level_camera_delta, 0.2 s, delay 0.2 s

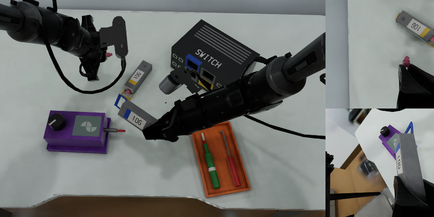R -15 561 255, -82 57 -4, 40 62 67, 24. L -143 592 471, 15 88 45, 11 44 -89, 8. Camera 707, 1 88 48, 100 -1 0

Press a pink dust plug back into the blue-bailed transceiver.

R512509510499506495476 L516469470527531508492
